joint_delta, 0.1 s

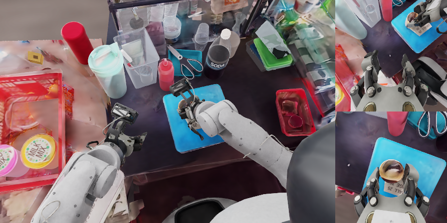R joints -60 -84 51 -92 -80 24 72, 487 -21 102, 56 16 -82, 28 -96 1, 66. L joints 56 -20 -45 -122 24 2 -38, 416 187 206, 53 -47 -71, -66 -75 0, 59. Camera 175 152 954, 34 -11 -93, -30 -95 0

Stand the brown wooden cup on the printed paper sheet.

R495497497511500501488479 L500500500500500500500501
